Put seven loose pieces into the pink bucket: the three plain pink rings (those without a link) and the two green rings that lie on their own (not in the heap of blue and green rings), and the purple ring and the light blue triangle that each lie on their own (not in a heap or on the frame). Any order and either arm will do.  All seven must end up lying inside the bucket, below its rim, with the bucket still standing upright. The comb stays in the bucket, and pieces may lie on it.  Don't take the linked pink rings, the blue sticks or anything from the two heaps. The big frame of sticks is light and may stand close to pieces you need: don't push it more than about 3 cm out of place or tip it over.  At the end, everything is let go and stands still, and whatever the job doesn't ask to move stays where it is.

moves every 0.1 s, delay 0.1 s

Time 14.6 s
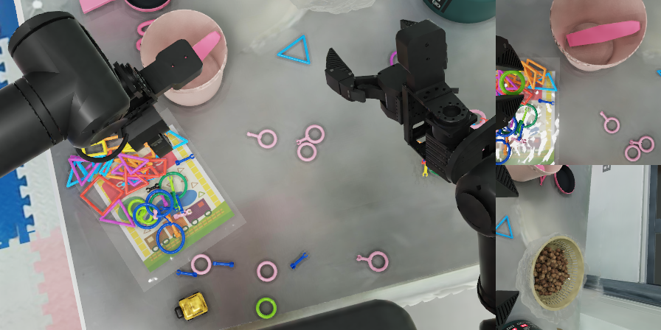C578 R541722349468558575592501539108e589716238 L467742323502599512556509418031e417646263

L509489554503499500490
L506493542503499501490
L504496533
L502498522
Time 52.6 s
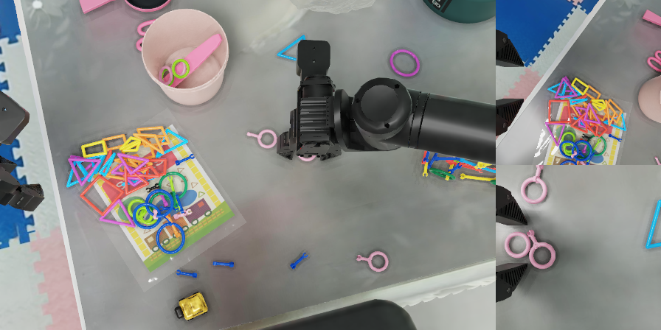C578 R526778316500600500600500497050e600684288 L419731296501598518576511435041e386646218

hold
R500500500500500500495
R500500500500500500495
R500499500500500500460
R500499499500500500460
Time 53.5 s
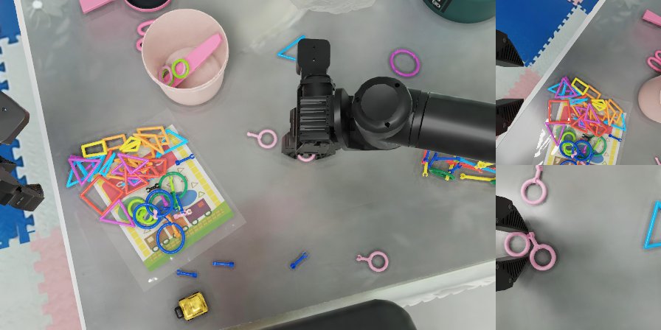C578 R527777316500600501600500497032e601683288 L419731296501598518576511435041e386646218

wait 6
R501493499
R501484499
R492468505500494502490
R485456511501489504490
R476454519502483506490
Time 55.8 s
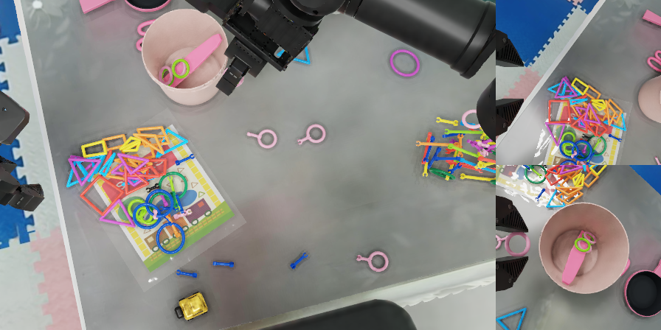C578 R493742340475597502551511585032e572658304 L419731296501598518576511435041e386646218

R478493511505485503490e485479503
R476496512505484503490e485480502
R477498515506483502490
R480499513506485502490
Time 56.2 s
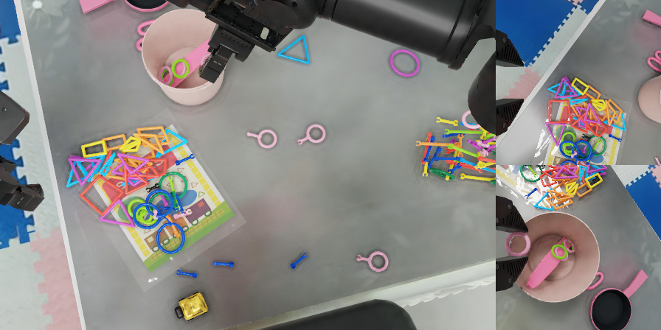C578 R484741345470595502530508595032e567653305 L419731296501598518576511435041e386646218

R483499511505488501490
R487500508504491501490
R488499506503493501490
R492500504502495501490
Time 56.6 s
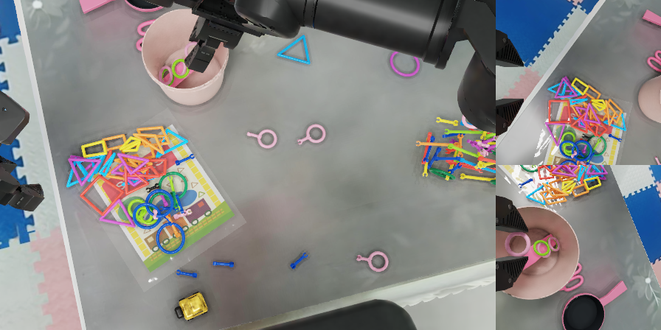C578 R479741349468595502516503599032e563651305 L419731296501598518576511435041e386646218

R492499503502497501490
R495498501
R496498500
R497498499
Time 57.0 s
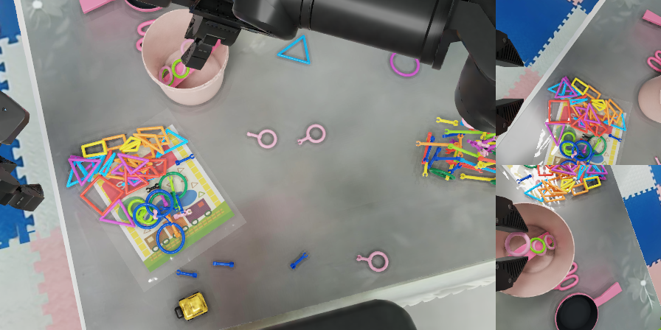C578 R478741350467594503514502599032e563651305 L419731296501598518576511435041e386646218

R497498500
R497498500
R497498499
R497498500
R497498500
R497498499
R497498499
R497498500
R497498499
R497498499
R497498499
R497498499
R497498499
R497498499
R497498499
R497498499
R498498500
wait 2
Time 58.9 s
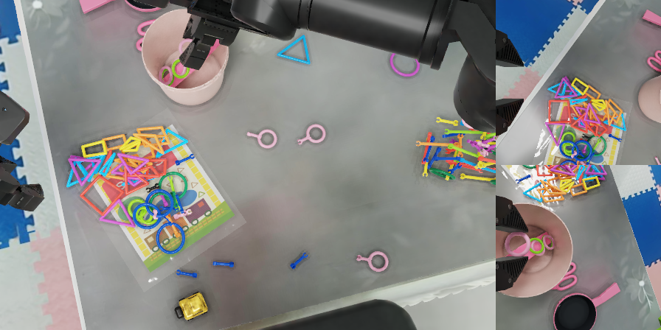C578 R477741350467594503513501599032e562651305 L419731296501598518576511435041e386646218

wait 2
R497507500
R495514500
R492526499
R490532499499499499490
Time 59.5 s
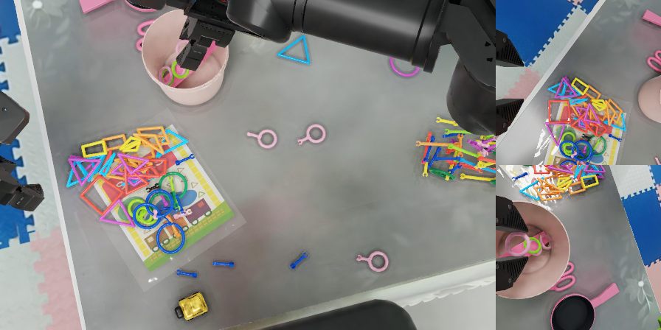C578 R475745351466594504513501599032e559653304 L419731296501598518576511435041e386646218

R491531498
R493525499
R496519500
R496516499
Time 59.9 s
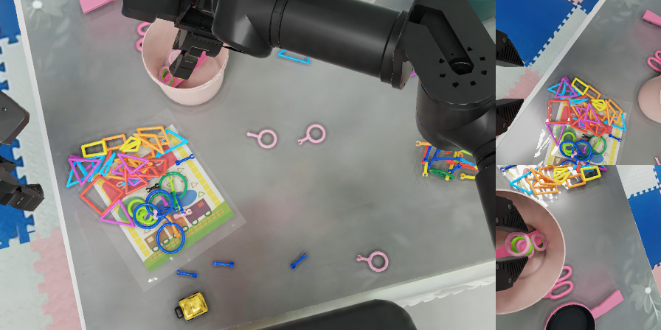C578 R471755350467594502513502599032e552658301 L419731296501598518576511435041e386646218

R497513500
R497512499499500499490
R498511500e491511494
R498509500e494510495
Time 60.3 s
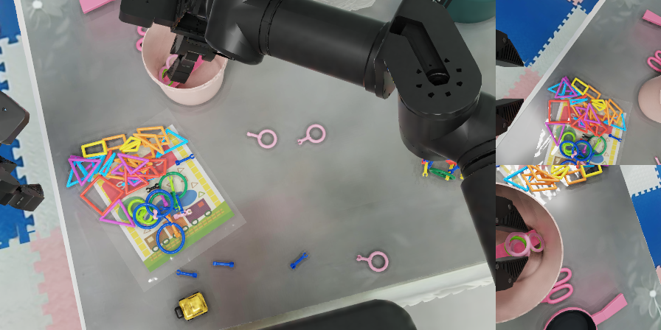C578 R470759351468595502512502599032e549661299 L419731296501598518576511435041e386646218

R498507497499501500514
R499504499500500500512
R499502500500500500509
hold
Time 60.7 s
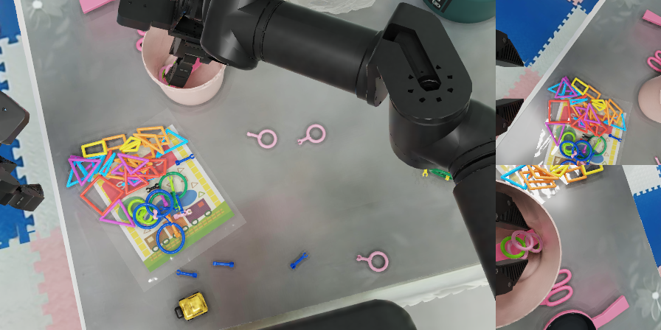C578 R469761350468595502513502599041e547663298 L419731296501598518576511435041e386646218

hold
hold
hold
hold
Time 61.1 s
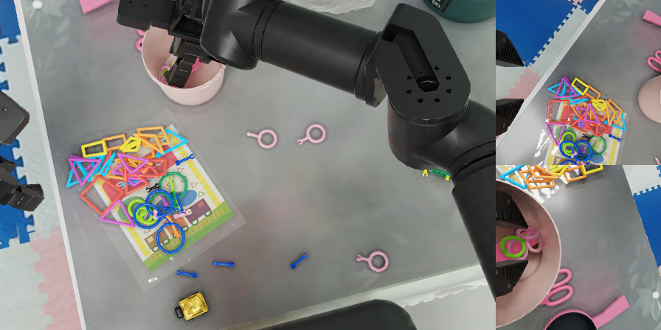C578 R469761350468595502513503599041e548662299 L419731296501598518576511435041e386646218

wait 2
R501492500
R502484500
R509470503
R517463505500502499500
R532460507500502497500
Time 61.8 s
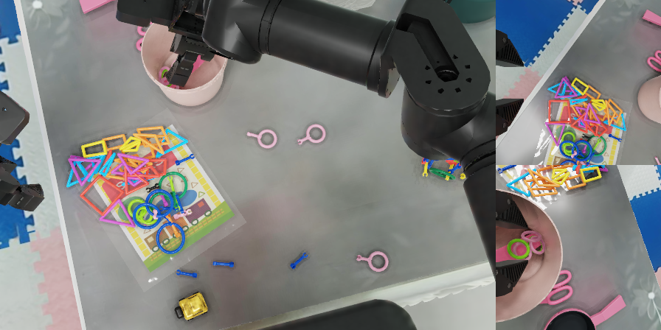C578 R472752350469595501513503599041e553658301 L419731296501598518576511435041e386646218

R543461506500502495500
R553472509500503495500
R555482508500503496500e543492507
R563495508499504495509e545499503
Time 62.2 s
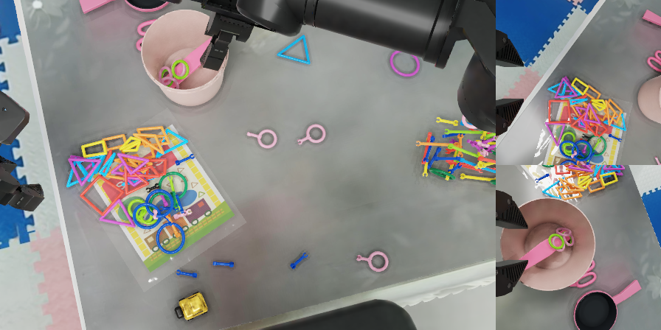C578 R492741352476597502516502599041e568651305 L419731296501598518576511435041e386646218

R565503507499503495509
R568509507499503494519
R569511507499504494515
R568513508499504495519
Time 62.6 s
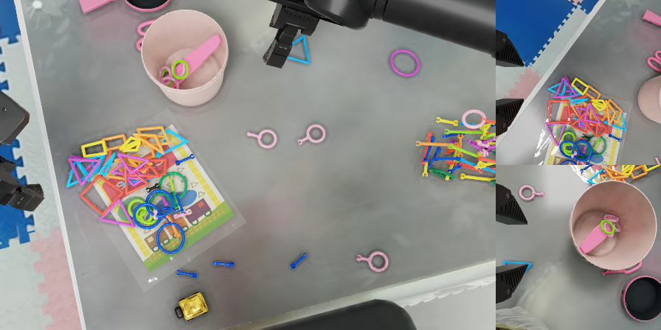C578 R518744353483599501521503598058e585650304 L419731296501598518576511435041e386646218

R567515508500504495513
R567517507500504494509
R566518506499503494500
R565521506499503495500e530510488
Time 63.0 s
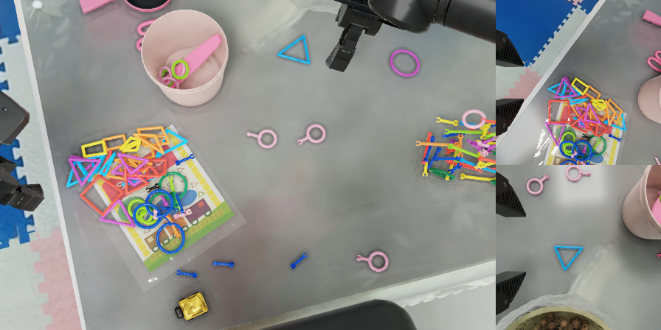C578 R544750356491600500525502597071e598651301 L419731296501598518576511435041e386646218

R565524506499504495500e527513488
R555531502499504495500
R550533503500504495500
R535531501499502497500
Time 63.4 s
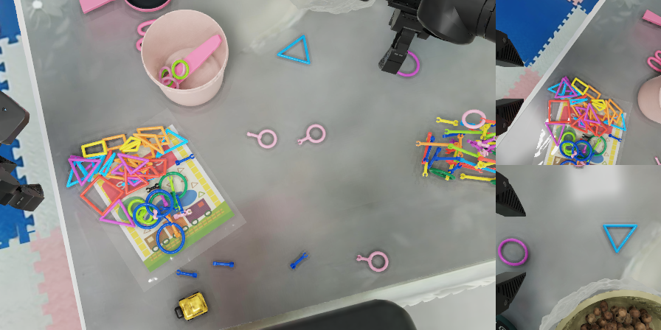C578 R565761358497600500529500596071e605655297 L419731296501598518576511435041e386646218

R524528500499502498500
R512522499
R506518499
R502513500
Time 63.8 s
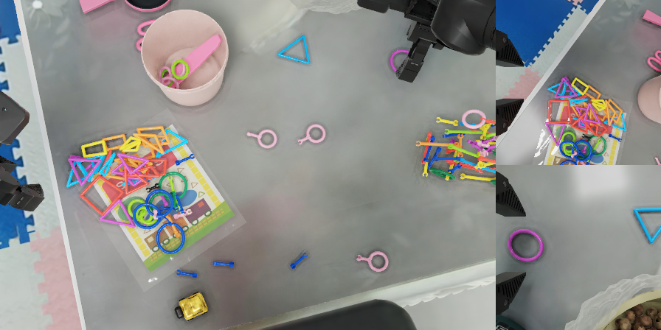C578 R571770358499600500530501595071e606659296 L419731296501598518576511435041e386646218

R502510500
R501505499
R501502500
hold
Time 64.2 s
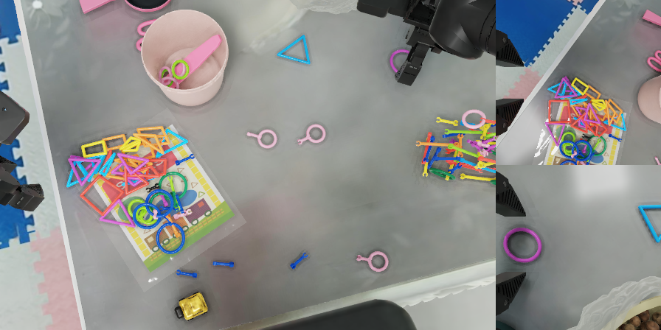C578 R572773358499600499530501595071e605661296 L419731296501598518576511435041e386646218

hold
R501504500
R501509500
R501511499
R501510499
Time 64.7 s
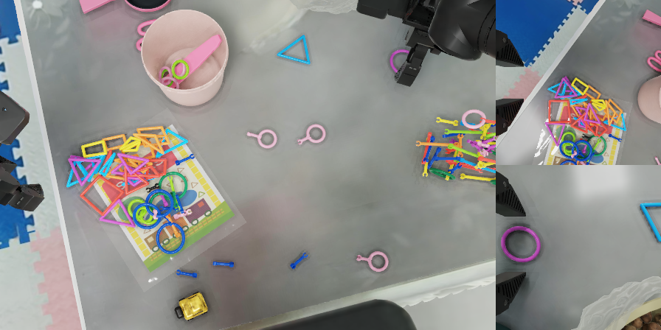C578 R572776358499600500530501595071e604662296 L419731296501598518576511435041e386646218

R501507500
R500505500
R500504500500500499460
R500503500500500499460
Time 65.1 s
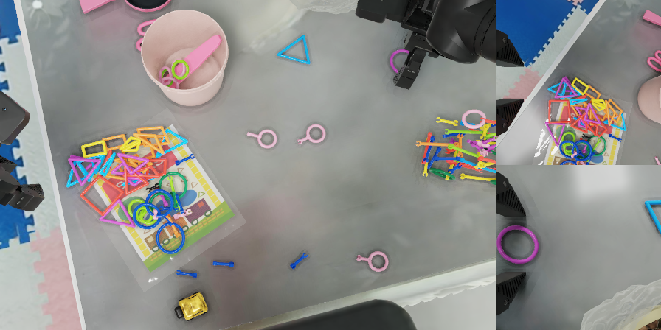C578 R572778358499600499530501595063e603663297 L419731296501598518576511435041e386646218

R501501500500500500460
R501502497500500500460
R501502497500500500460
R501502497499500500460
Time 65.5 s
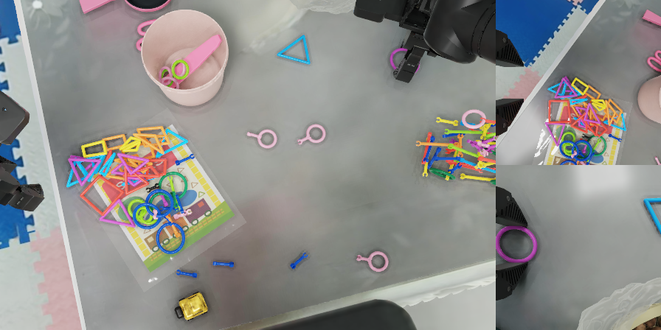C578 R572778359500600501530499595047e603663297 L419731296501598518576511435041e386646218

R501502497
R501502497
R501502497
R501502497
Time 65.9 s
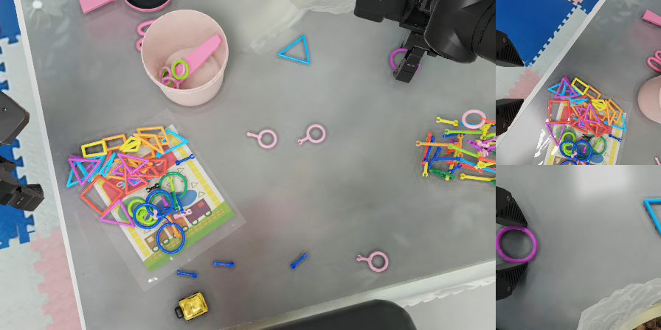C578 R572778359499600500530500595047e603662297 L419731296501598518576511435041e386646218

R500493497
R499484497
R490470500500500502490
R482462500
R464459500501499504490
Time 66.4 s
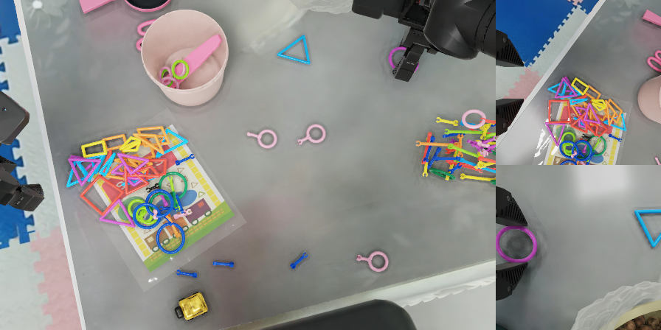C578 R568768357499600499530501596047e604659297 L419731296501598518576511435041e386646218

R451460499502497506490
R442465498502496506490
R437470496501496506490
R434474496501496506490
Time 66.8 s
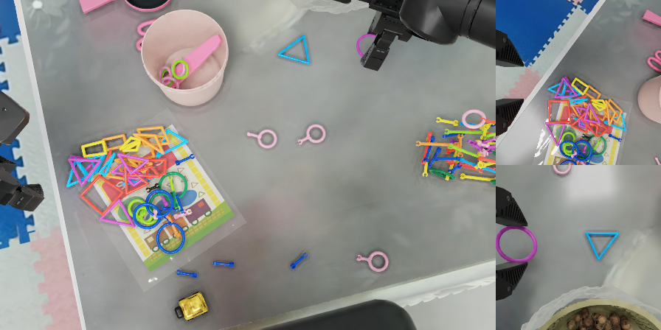C578 R546755356491600501526502597047e599655300 L419731296501598518576511435041e386646218

R435475496501496506490e471504508
R435477496501497505490e467506507
R434481495501497506490
R433483494501496506490
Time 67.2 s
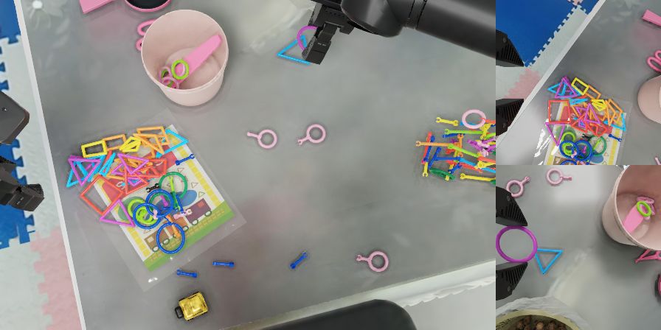C578 R520746356483599502520501598047e586655303 L419731296501598518576511435041e386646218

R435483495501497505490
R434486495501497505490
R433489495501496506490
R440500496501496506490
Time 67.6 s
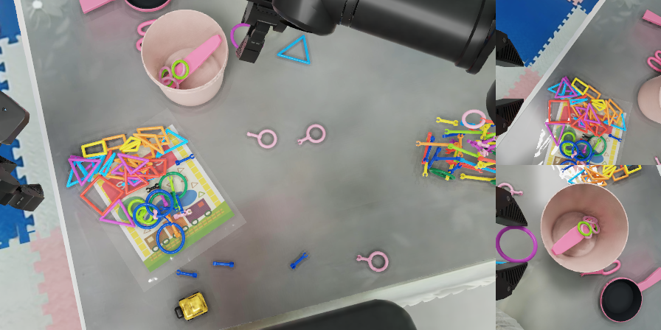C578 R493741354476597503515501599047e570656304 L419731296501598518576511435041e386646218

R447510496502497505490
R457525495501498505490
R461534495500498505490
R477536497500499503490
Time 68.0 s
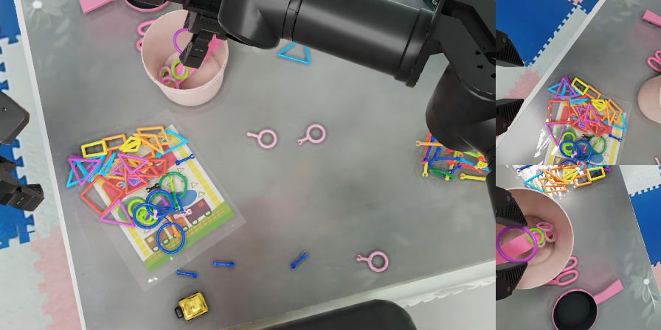C578 R473748354468595504511499599047e556661302 L419731296501598518576511435041e386646218

R487533496
R496525499
R498519498
R500513500
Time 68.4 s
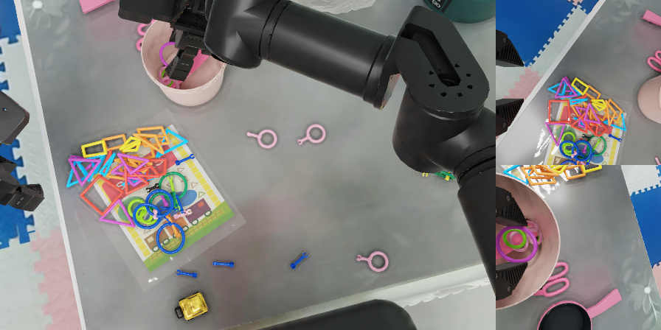C578 R469759353467594504510499599047e549666298 L419731296501598518576511435041e386646218

R500510499
R500506500500500500514
R500504500500499500510
R500502500500500500508
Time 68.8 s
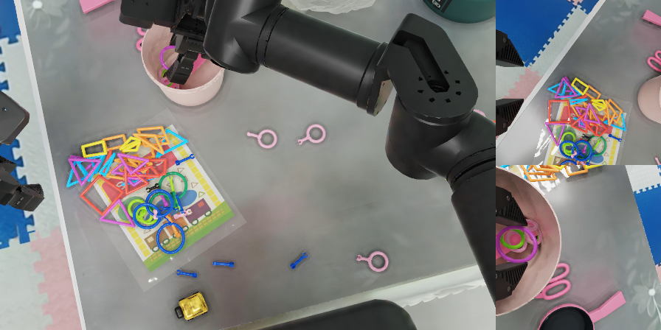C578 R469761353467594504510500600054e548668297 L419731296501598518576511435041e386646218

hold
hold
hold
hold
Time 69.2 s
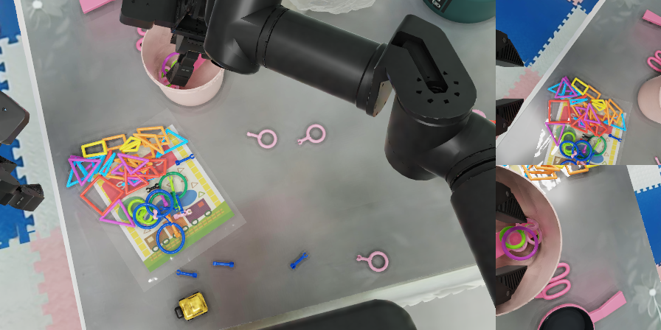C578 R469762353467594504510499599055e548667298 L419731296501598518576511435041e386646218

R501492499
R501484500
R506471504501498499500
R511463506502496498500
R522459508503491496500
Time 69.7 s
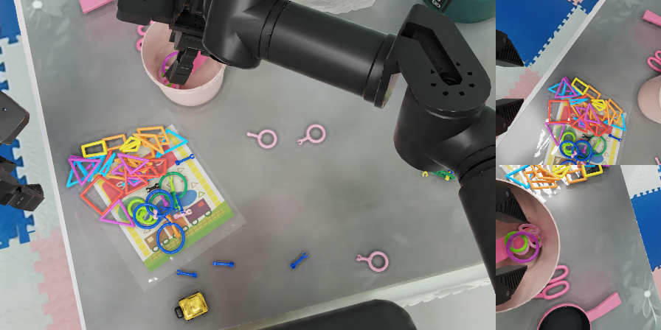C578 R470752352468595503507499600055e553662300 L419731296501598518576511435041e386646218

R533459510504488494500
R541468514505487492500
R543478513505486492500
R547494513504484492511
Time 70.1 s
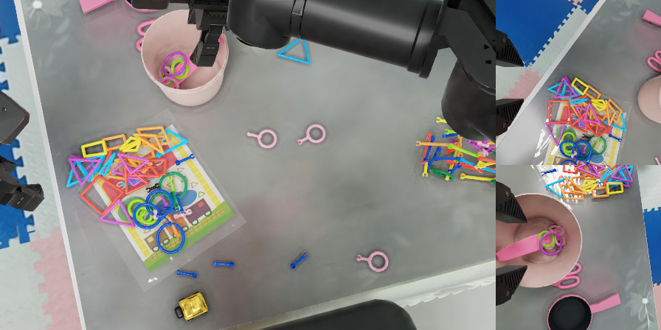C578 R484740354477597501487496599055e564653304 L419731296501598518576511435041e386646218

R551504514504484492511
R556517514503483492515e534501502
R559526513502481491510e532507500
R558536511501482491506
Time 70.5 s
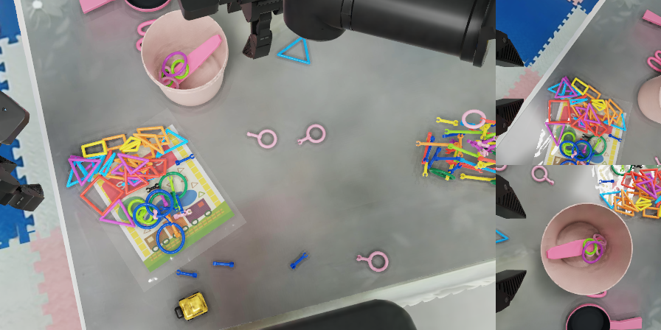C578 R504745358488599501460494591071e574651305 L419731296501598518576511435041e386646218

R555540510501483491500
R545542509500487492500
R537543507499491494500
R523537503499494496500
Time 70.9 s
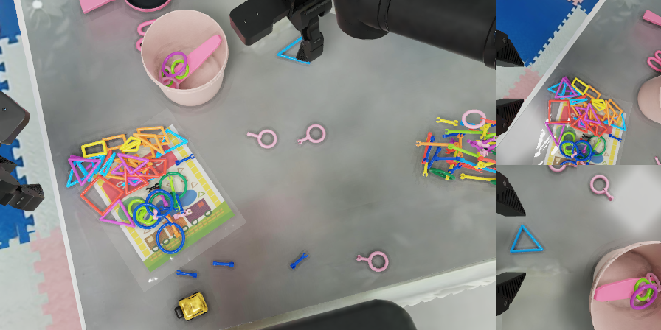C578 R521761362497600500441499581072e578657304 L419731296501598518576511435041e386646218

R513530501500497497500
R505522500
R503517500
R502512500
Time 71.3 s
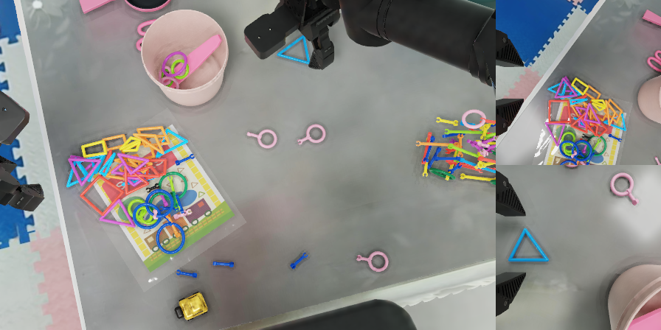C578 R524770362500600499439500580072e576662303 L419731296501598518576511435041e386646218

R502509500
R502505500
R502502500
hold
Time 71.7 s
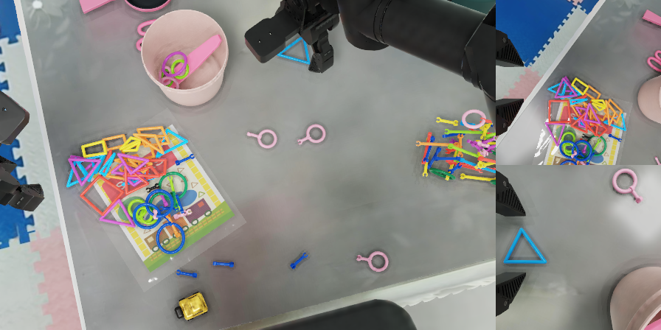C578 R524772362500600499440500580072e574664303 L419731296501598518576511435041e386646218

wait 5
R500505501500498500500
R500511502
R500513500
R500511499
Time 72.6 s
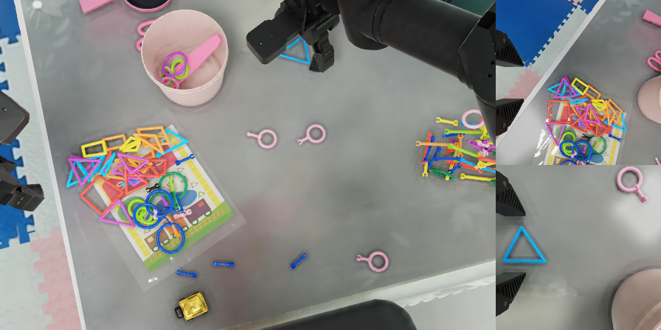C578 R525776362500600500438500578072e573666302 L419731296501598518576511435041e386646218

R499508499
R499506500
R499504499500500500460
R500502500500500500460
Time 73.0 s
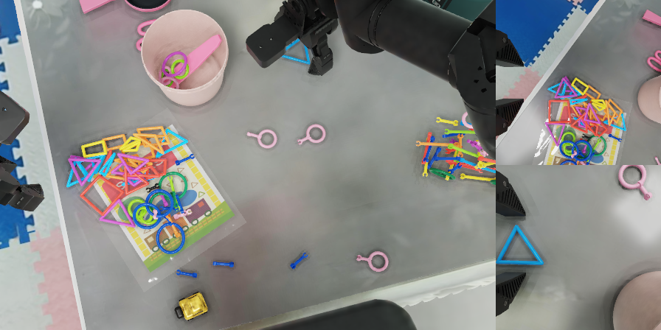C578 R525778362500600500438500578064e571668302 L419731296501598518576511435041e386646218

R500501500500500500460
R500501499500500500460
R499501499500500500460
R499501499500500500460
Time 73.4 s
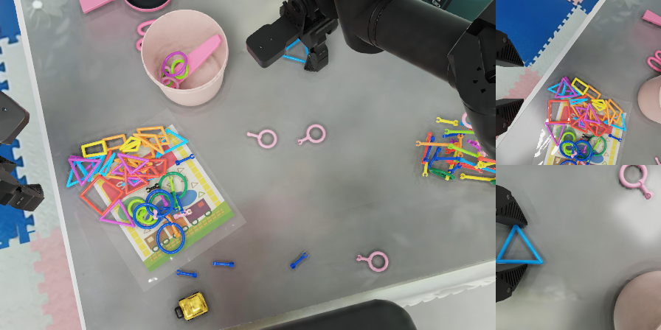C578 R525778362500600500438500578050e571668302 L419731296501598518576511435041e386646218

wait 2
R500492499
R499483499
R495464501500501501490
R490451500500502502490
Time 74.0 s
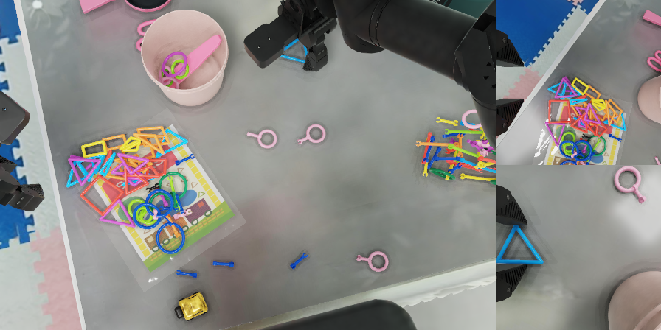C578 R524772361500600499438501578050e574663303 L419731296501598518576511435041e386646218

R476442499501504504490
R466440497501505505490
R455446493500505505490
R451453492500506505490
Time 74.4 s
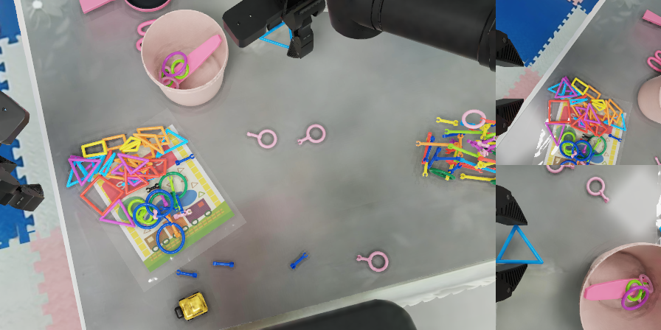C578 R512750360495600500444497583050e575654305 L419731296501598518576511435041e386646218

R441468487500505505490e474497500
R436478485500505505490e465504497
R441496483499505505490
R450506485499504505490
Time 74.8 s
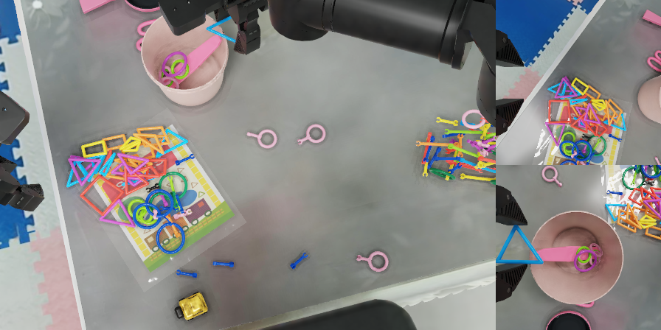C578 R488741356488599501451493587050e564653304 L419731296501598518576511435041e386646218

R461521487499504504490
R466531488499504503490
R479535489499503502490
R487532492
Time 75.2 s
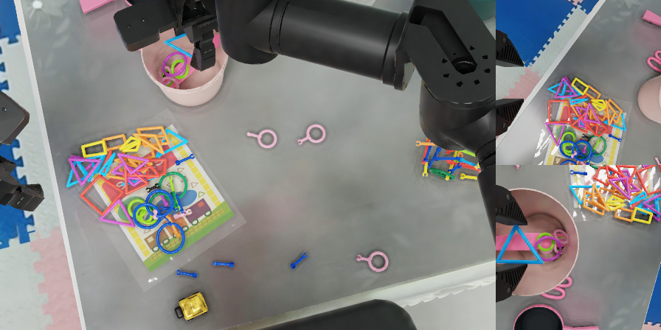C578 R475751352484599502455491589050e553659301 L419731296501598518576511435041e386646218

R495525497
R497519498
R499513499
R500510499
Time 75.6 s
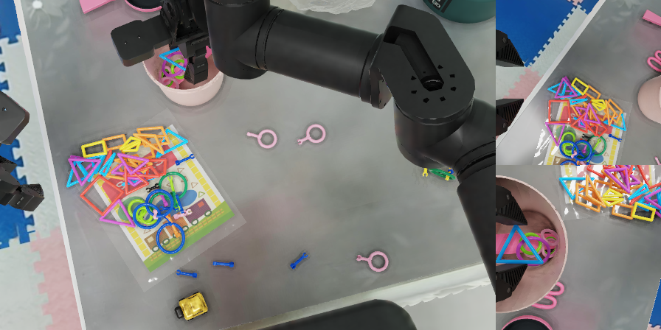C578 R473759351484599502456491589050e549665298 L419731296501598518576511435041e386646218

R499506499500500500514e500509497
R499504499500500500508e500508497
R498502497499501501506
hold
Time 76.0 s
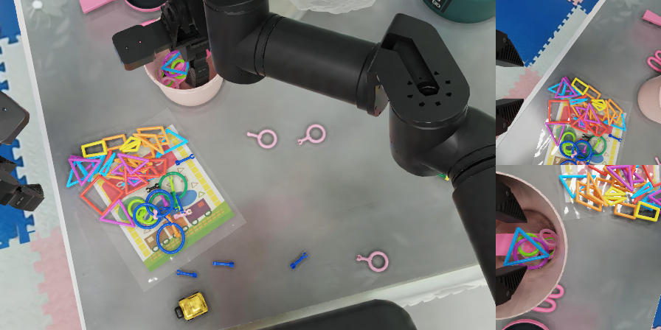C578 R473761351484599502456491589056e548667297 L419731296501598518576511435041e386646218

hold
hold
hold
R501492501
R501483501
